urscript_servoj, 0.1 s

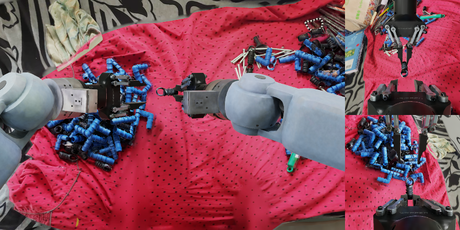R joints 30 58 -78 92 43 -33 -16, 594 18 123, 43 42 -80, 89 -4 46, 11. L joints 0 -39 35 -88 -15 8 51, 579 89 156, 31 -65 -70, -89 7 -45, 36. Camera 179 44 1107, 34 -2 -94, -5 -100 0
servoj([0.5199, 1.0040, -1.3560, 1.5976, 0.7491, -0.5685, -0.2800]) # right
rq_move(227) # right
servoj([-0.0040, -0.6860, 0.6054, -1.5423, -0.2542, 0.1365, 0.8888]) # left
rq_move(167) # left

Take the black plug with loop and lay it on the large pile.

servoj([0.5606, 1.0214, -1.4113, 1.6221, 0.8322, -0.5663, -0.1998]) # right
rq_move(255) # right
servoj([-0.0032, -0.7006, 0.6089, -1.5479, -0.2445, 0.1451, 0.8798]) # left
